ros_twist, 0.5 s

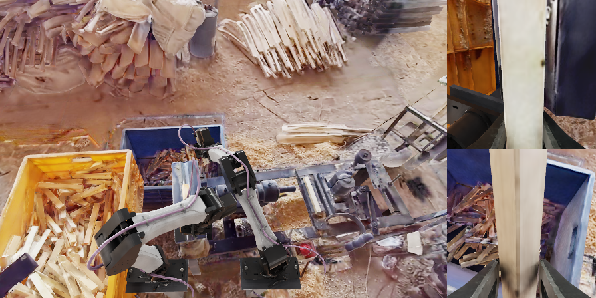R 593 61 541, 63 23 -74, 36 -93 1, 31. L 117 86 728, 9 35 -93, 10 -94 -34, 22. Camera -165 -2 1616, 57 -4 -82, -3 -100 3

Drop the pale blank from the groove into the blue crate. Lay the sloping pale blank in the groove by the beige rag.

right_twist: {linear: {x: 0.003, y: -0.001, z: -0.047}, angular: {x: 0.00, y: 0.00, z: 0.01}}
right_gripper: {position: 0.024}
left_twist: {linear: {x: -0.017, y: -0.021, z: -0.028}, angular: {x: 0.13, y: 0.01, z: 0.00}}
left_gripper: {position: 0.016}
